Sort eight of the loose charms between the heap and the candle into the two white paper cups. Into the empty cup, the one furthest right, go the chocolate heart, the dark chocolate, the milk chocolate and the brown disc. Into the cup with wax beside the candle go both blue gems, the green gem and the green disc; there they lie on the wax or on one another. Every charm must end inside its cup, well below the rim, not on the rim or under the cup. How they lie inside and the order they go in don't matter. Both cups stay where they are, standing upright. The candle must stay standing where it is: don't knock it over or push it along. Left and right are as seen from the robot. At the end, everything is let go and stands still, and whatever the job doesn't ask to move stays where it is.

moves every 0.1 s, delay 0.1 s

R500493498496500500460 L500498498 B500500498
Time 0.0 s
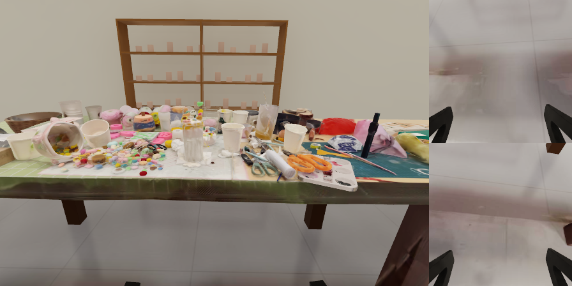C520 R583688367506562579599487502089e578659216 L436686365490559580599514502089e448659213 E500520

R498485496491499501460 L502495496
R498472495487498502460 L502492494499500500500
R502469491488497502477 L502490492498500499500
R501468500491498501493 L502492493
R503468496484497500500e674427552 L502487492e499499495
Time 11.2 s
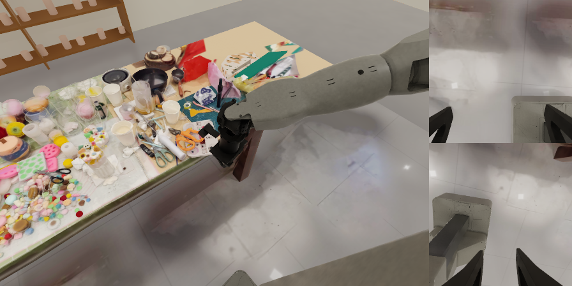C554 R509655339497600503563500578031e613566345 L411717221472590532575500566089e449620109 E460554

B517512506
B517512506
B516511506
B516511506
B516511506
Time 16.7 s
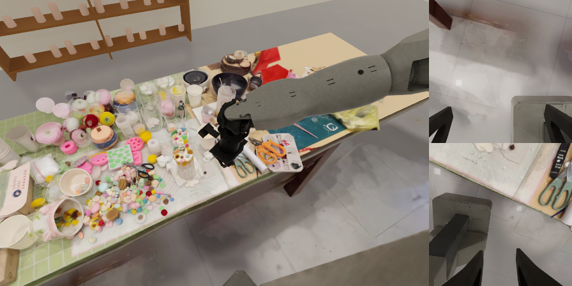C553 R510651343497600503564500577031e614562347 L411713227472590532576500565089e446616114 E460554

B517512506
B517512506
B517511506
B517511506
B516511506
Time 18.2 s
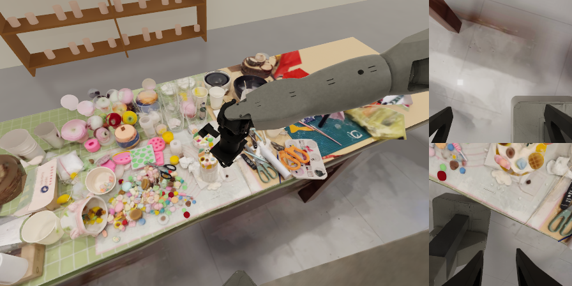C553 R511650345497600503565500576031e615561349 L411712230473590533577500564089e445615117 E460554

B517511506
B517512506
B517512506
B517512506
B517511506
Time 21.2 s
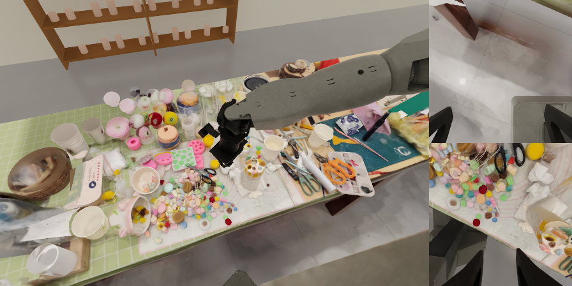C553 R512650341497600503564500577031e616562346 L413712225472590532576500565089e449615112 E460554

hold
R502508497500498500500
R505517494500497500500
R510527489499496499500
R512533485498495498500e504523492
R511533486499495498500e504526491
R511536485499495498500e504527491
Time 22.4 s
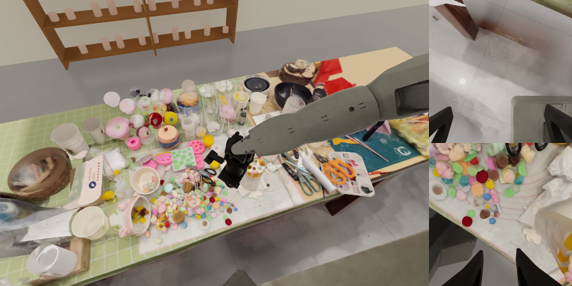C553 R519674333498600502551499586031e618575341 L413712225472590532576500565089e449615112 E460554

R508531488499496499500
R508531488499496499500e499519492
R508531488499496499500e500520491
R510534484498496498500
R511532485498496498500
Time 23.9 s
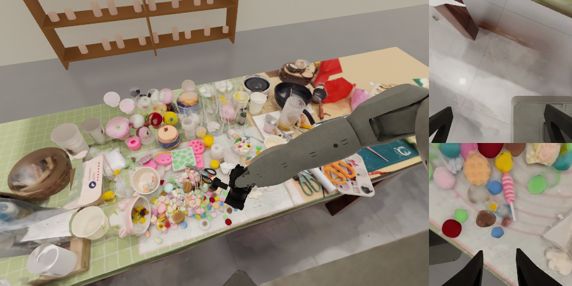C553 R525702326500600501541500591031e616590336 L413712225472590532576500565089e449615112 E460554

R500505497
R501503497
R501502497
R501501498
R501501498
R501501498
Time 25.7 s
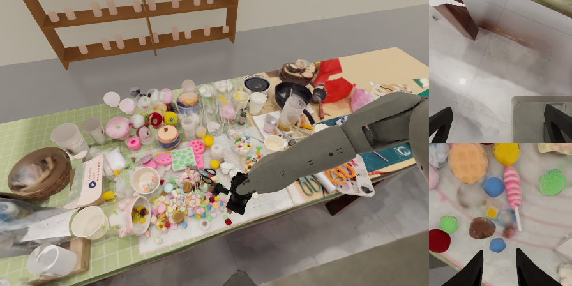C553 R526711326499600501542499591031e614594334 L413712225472590532576500565089e449615112 E460554

R503506496
R501505499
R500505500
R500504500
R500502499
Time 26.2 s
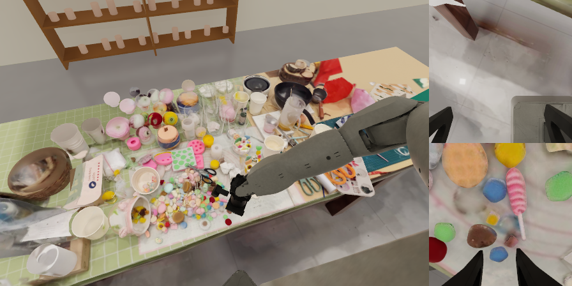C553 R526714325499600501542500591031e614596333 L413712225472590532576500565089e449615112 E460554

hold
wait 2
R501501499500499500492
R500501499500499500492
R501500500501500499485
R502500501501500499486
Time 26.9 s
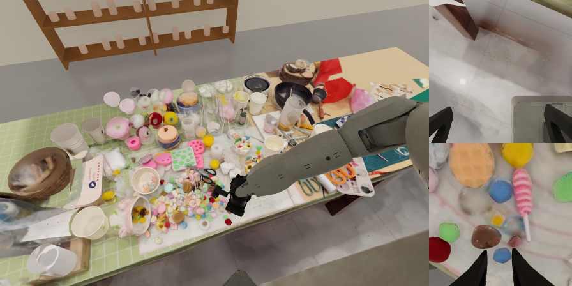C553 R526714324499600499541501591021e613596333 L413712225472590532576500565089e449615112 E460554

R502500503502500499488
R503500503501500500489
R503500503501500500493
R502500503501500500493
R502500502501500500493
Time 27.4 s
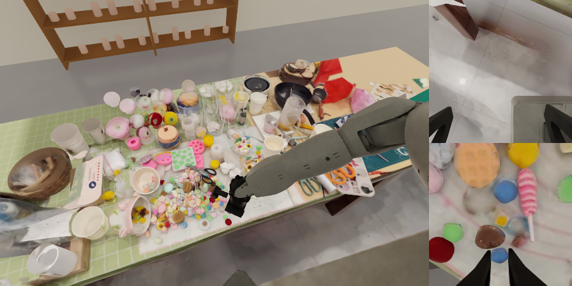C553 R525714324499600499541501591017e613597333 L413712225472590532576500565089e449615112 E460554

R502500503
R502500503
R502500503
R502500503
R502500502
R501500502
R502500502
R502500503
R502500503
R502500502
R502500503
R502500503
R501489502
R502477502
R502458504501500503490
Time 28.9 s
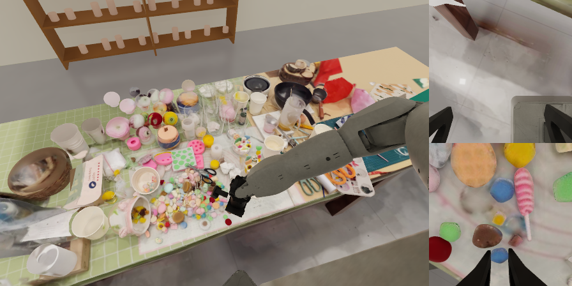C553 R526713324500600501540499592017e615595333 L413712225472590532576500565089e449615112 E460554

R502445507502499507490
R502437514505498511490
R505437516506498513490
R509439514505498511490
R511439515504498510490
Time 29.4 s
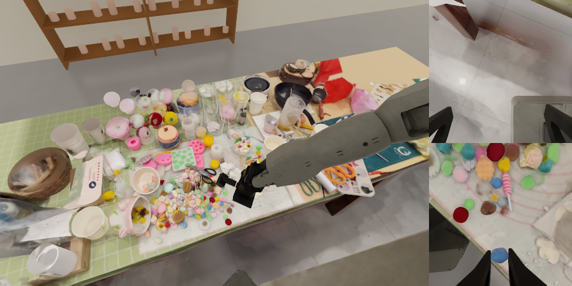C553 R528689326485599506537500593017e628580333 L413712225472590532576500565089e449615112 E460554

R510438519504499508490
R512438521504500506490
R514447523502499504490
R517456525501499502490
R519469528502499501490
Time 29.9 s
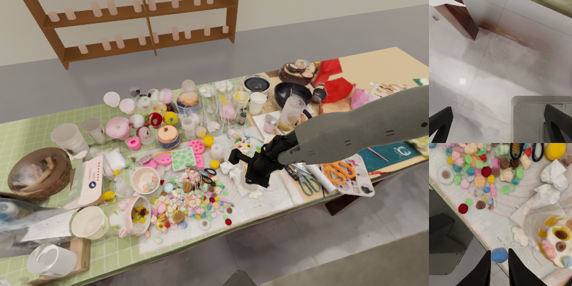C553 R533663334473596509534501594017e643561327 L413712225472590532576500565089e449615112 E460554

R518475528
R519482527500499500490
R521485529500499500490
R521488532501499499490
R521491531501499499490
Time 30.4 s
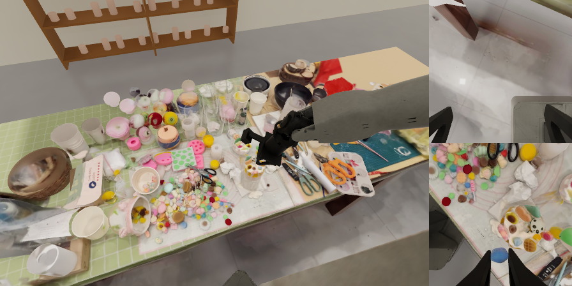C553 R542654347472596509530500595017e650552322 L413712225472590532576500565089e449615112 E460554

R520494530501499499490
R520495529500499499490
R520497530500498499490
R519498531500498498490
R518502529500499497490
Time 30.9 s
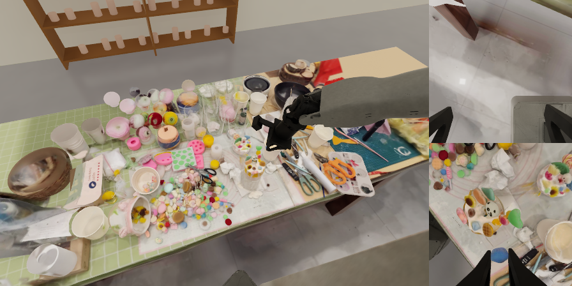C553 R552654362474596508526499597017e652549320 L413712225472590532576500565089e449615112 E460554

R518505528499499497490
R517509526499498497490
R515512524499498497490
R513514522498498496490
R513516522498498495490
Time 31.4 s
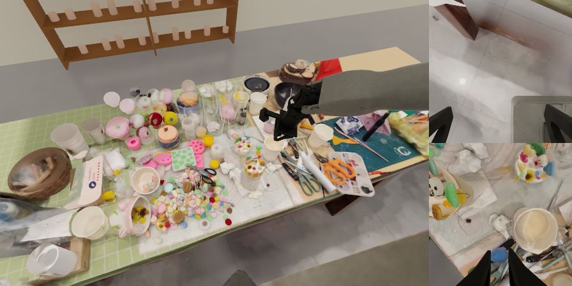C553 R562659375480598507523498597017e651550321 L413712225472590532576500565089e449615112 E460554

R511518522498498495490
R509519518498498495490
R504512510499499497490
R502510507499499498490
R503511507498499497490
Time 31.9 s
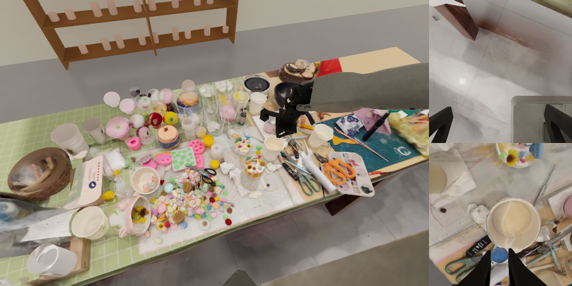C553 R568668386489599504519498598017e646557326 L413712225472590532576500565089e449615112 E460554

R506511510499499497490
R502509505499499498490
R500507502
R500505503499500499490
R500504503498500498490
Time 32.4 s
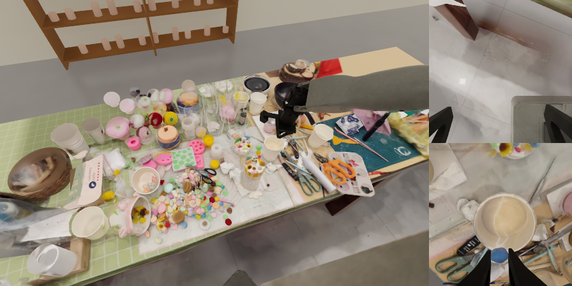C553 R571673390493600504517497598017e643560328 L413712225472590532576500565089e449615112 E460554

R500504502
R499504502499500499490
R499503502
R499501502e499506499
Re500505498
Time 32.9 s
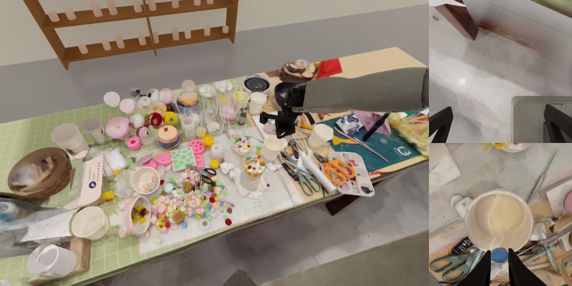C553 R572676391496600503517498599017e641562329 L413712225472590532576500565089e449615112 E460554

R500500497
R502503493
R501502494
R498499498
R497497501
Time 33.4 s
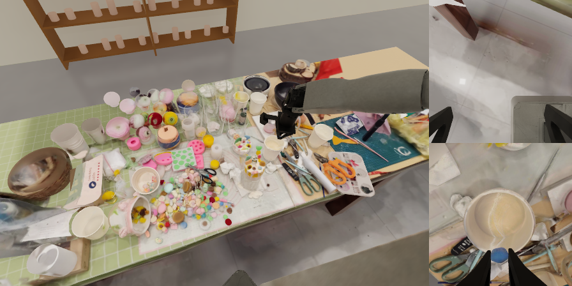C553 R573677391496600502517498599017e641563329 L413712225472590532576500565089e449615112 E460554

R498497500
R498498500
hold
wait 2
R496509502500499499490
R491519504
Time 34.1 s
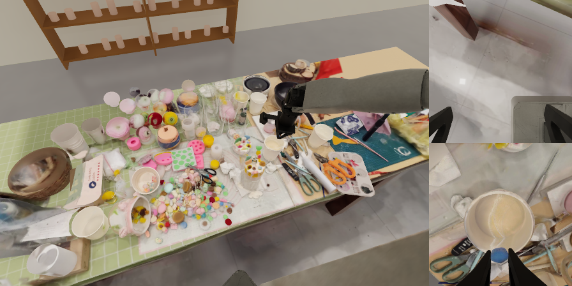C553 R572677391496600502517499599017e641564329 L413712225472590532576500565089e449615112 E460554

R489525502499499500490
R490524499
R496521499
R499516500
R500513500
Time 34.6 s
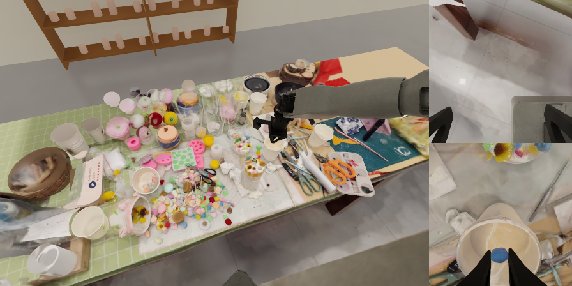C553 R568686392496600501516500599017e636570331 L413712225472590532576500565089e449615112 E460554

R501510500
R501510499
R501509498
R501509499
R501509499
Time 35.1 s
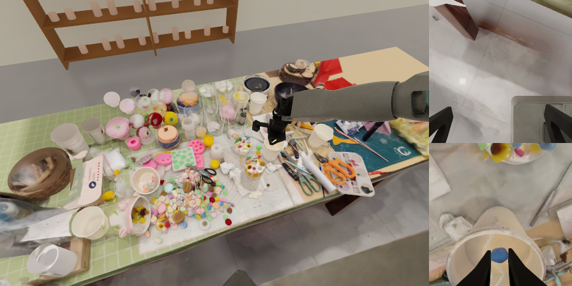C553 R568691393496600501516500599017e634573332 L413712225472590532576500565089e449615112 E460554

R501508499
R501505498
R501502499
hold
hold
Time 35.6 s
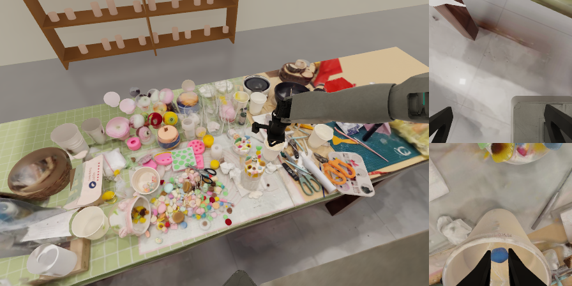C553 R568693393496600501516500599017e633574332 L413712225472590532576500565089e449615112 E460554

R501501499500499500514
R501500499500499500513
R501500499500500500510
hold
hold
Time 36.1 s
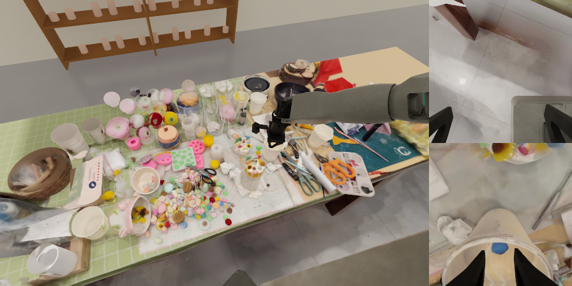C553 R568693393496600501516500599028e633574332 L413712225472590532576500565089e449615112 E460554

hold
R500486500
R500473501
R497455497501502502500
R493440499503505504500
R486437492503509508500
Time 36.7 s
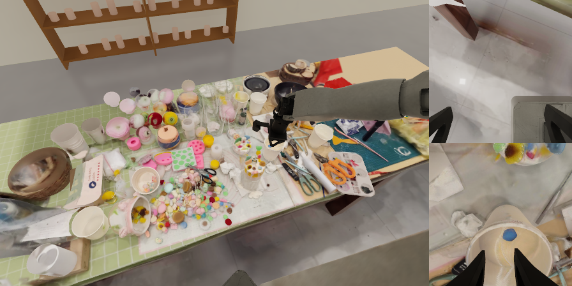C553 R566683390494600500517501599028e637569331 L413712225472590532576500565089e449615112 E460554

R482442485504511510500
R481455478503510508500
R482464477502508506500
R480473478502507505500
R477478478502507505500
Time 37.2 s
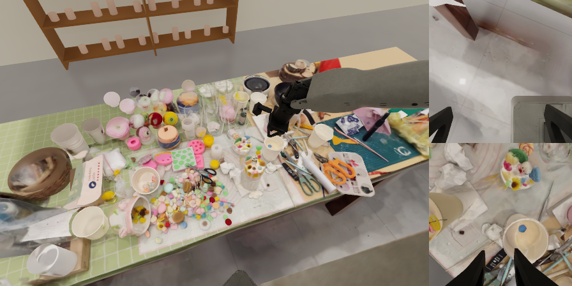C553 R558661383481598508533499594028e646556326 L413712225472590532576500565089e449615112 E460554

R475482478501507504500
R475484477501506503500
R474487477501506503500
R473490475501505503500
R472493476501505502500
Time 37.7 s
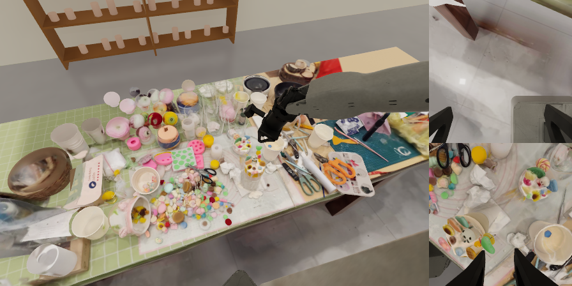C553 R546654371477596512545499589028e647554325 L413712225472590532576500565089e449615112 E460554

R469496474500505502500
R467497473500505502500
R468497473500504502500
R468500473500504502500
R469502474500505502500
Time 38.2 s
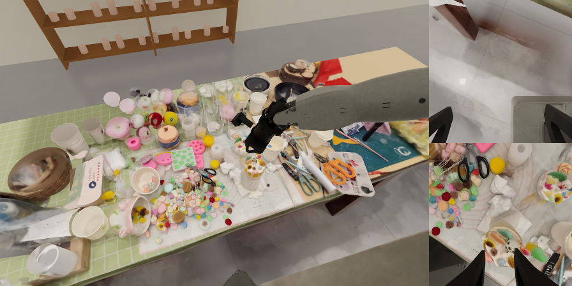C553 R533653358477596517556498583028e643560328 L413712225472590532576500565089e449615112 E460554

R470508474499506501500
R471512473498506500500
R474519475497506499500
R478525477496506499500
R483531482496506498500e479532503
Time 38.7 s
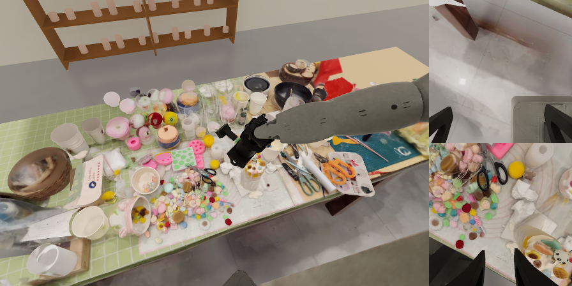C553 R520658347479596519566499575028e634572332 L413712225472590532576500565089e449615112 E460554

R488534487496506497500e480531501
R493538489495506497500
R496538491495506497500
R498536497496505496500
R499536497495505496500
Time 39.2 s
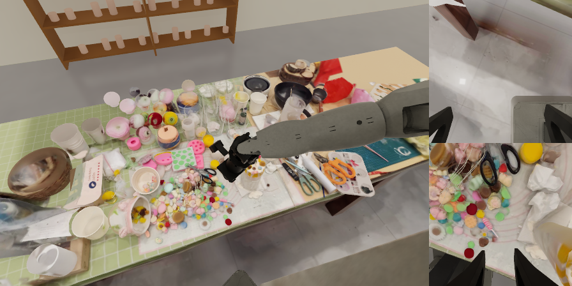C553 R516674343485598515573501568028e625584333 L413712225472590532576500565089e449615112 E460554

R499536497495505496500
R499537498496505496500
R499535498496505497500
R498530497496504498500e484510502
R499523497497503498500e487505504
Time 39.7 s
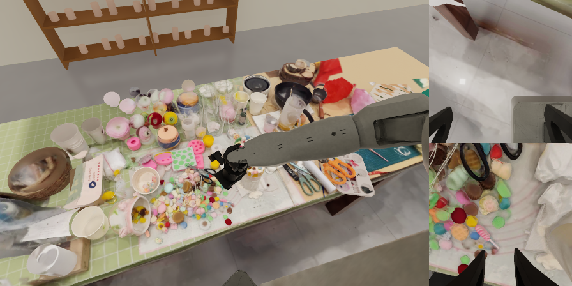C553 R516694342494599508579500561028e618594333 L413712225472590532576500565089e449615112 E460554

R497515501
R493508506
R495508504
R498508501
R498506500
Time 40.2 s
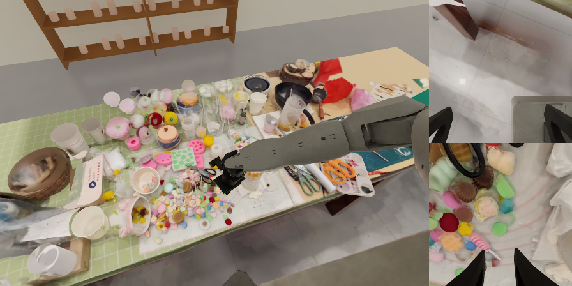C553 R516702342496600506581500559028e614597333 L413712225472590532576500565089e449615112 E460554

R499506499
R500507499e494498504
R500508499e493498505
R497505502
R493498505
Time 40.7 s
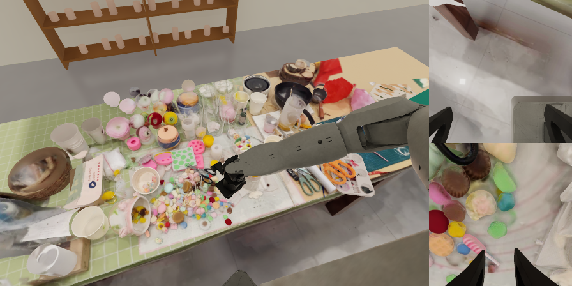C553 R518707340497600505580499560028e613597333 L413712225472590532576500565089e449615112 E460554

R494497503
R497497502
R498498502
R497498501
R497497501
R498498501
R498498501
hold
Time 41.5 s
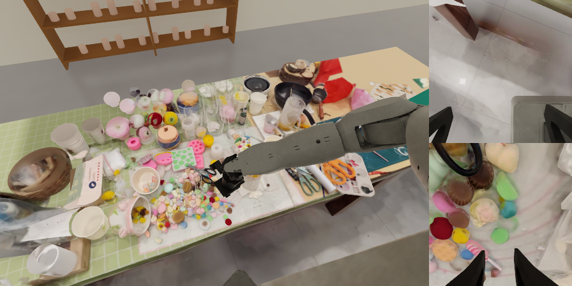C553 R517707341496600506581500559028e612598334 L413712225472590532576500565089e449615112 E460554

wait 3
R500504502499501499506
R500509504499502499506
R500512502
R500511499
R501510498
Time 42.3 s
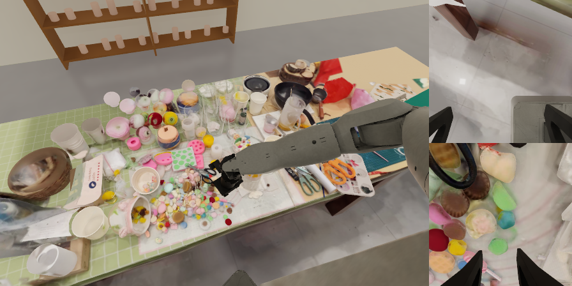C553 R516709343496600506582500558033e610599333 L413712225472590532576500565089e449615112 E460554

R502510497
R503507497
R503508496e496498503
R503509497e496498503
R502505500
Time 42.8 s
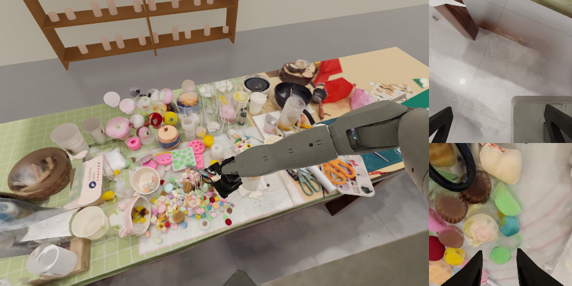C553 R516713342496600505582500558033e608600333 L413712225472590532576500565089e449615112 E460554

R499502501
R500502500
hold
R500502501
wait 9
R500502500501500500492
R500502500501500500492
R500502501501500500485
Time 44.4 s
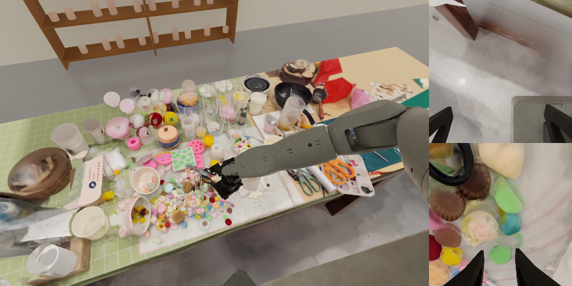C553 R516714341497600505581500558027e608600334 L413712225472590532576500565089e449615112 E460554

R501501502501500500485
R502501503501500500487
R502501503501500500492
R502501503501500500492
R502500504501500500492
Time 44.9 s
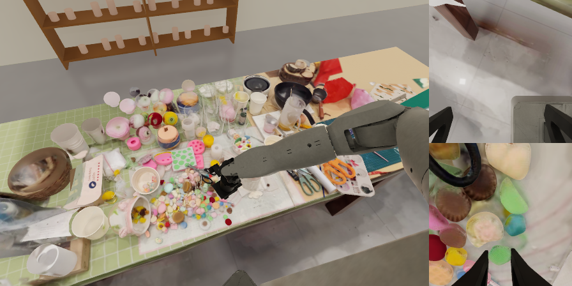C553 R515714341496600505581501558021e608600334 L413712225472590532576500565089e449615112 E460554

R502500504
R502500503
R503501503
R503501503
R502500504
R502500504
R502500504
R502501503
R502500504
R502500503
R502501503
R503501503
R502488503
R502475504
R502457501501498501490
R501443503503496503490
R501437504505494504490
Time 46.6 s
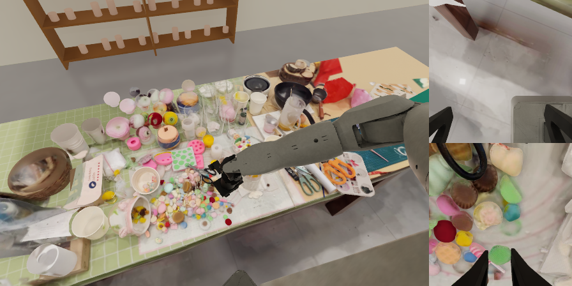C553 R515704341495600507580500560021e612595335 L413712225472590532576500565089e449615112 E460554

R503437502506493505490
R504438501506492505490
R505438501505492504490
R509438507505492504490
R513439511506491505490
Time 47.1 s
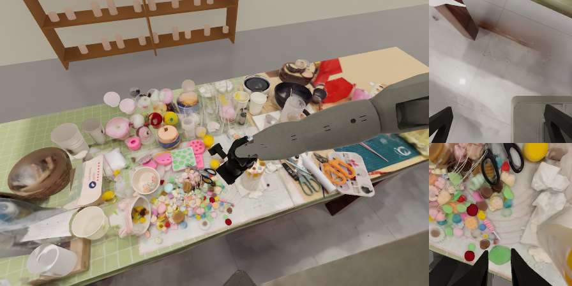C553 R515674342484598515572501569021e624580336 L413712225472590532576500565089e449615112 E460554

R521452516504491503490
R527464519503492501490
R530476522502493500490
R530482521501493500490
R531488522501494499490
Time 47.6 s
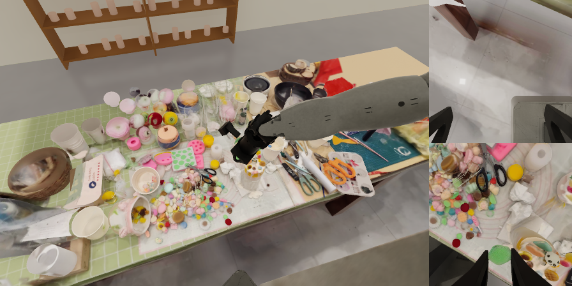C553 R524655351476595518560500580021e637565332 L413712225472590532576500565089e449615112 E460554

R531492524500495498490
R532496524500496498490
R532497524500496498490
R532498523499495498490
R532499524499495498490
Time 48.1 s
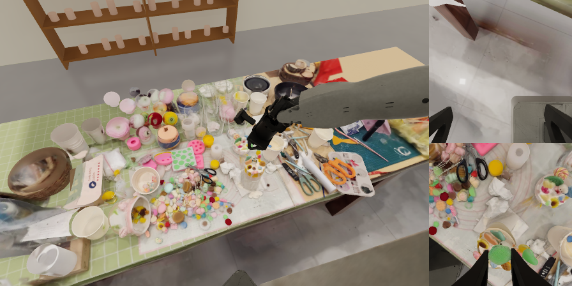C553 R537653362474595515551500586021e645556326 L413712225472590532576500565089e449615112 E460554

R532501524499495497490
R532503523499495497490
R530505522499495496490
R530508522499495496490
R529512520498495496490
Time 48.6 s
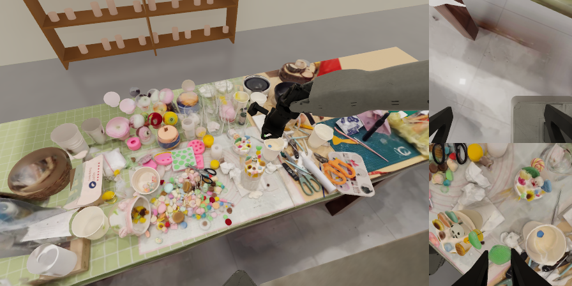C553 R550655375476596512540499591021e648553324 L413712225472590532576500565089e449615112 E460554

R528515519498495495490
R526519517498494495490
R522523515498494495490
R518527512497494494490
R517530509497494493490
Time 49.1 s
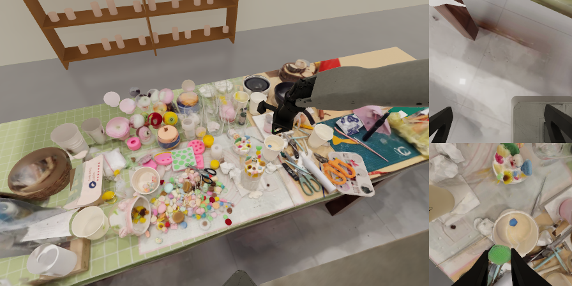C553 R563662386483598508530497595021e647555325 L413712225472590532576500565089e449615112 E460554

R515531508497494493490
R514531508497493494490
R513532508497494495490
R511532506497496495490
R506521501498498497490
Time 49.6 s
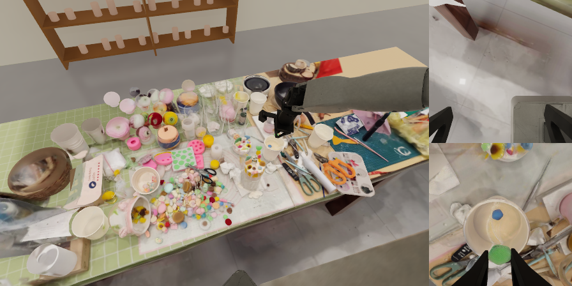C553 R571677393493600504518497598021e641562329 L413712225472590532576500565089e449615112 E460554

R501519497
R500519496
R503519498
R501517496498500499490e495513500
R500514495e496512499
